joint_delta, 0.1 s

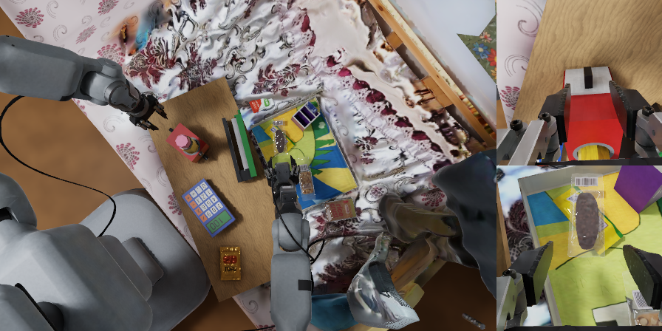R joints -3 47 -61 87 58 -23 -7, 556 -35 102, 41 52 -75, 83 -56 6, 62. L joints 102 37 -33 -118 120 -15 -25, 340 267 198, 7 -30 -95, 98 21 0, 34. Camera 438 -45 1390, 2 5 -100, 78 -63 -1

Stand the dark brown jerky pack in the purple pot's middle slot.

R494538496459498503506501
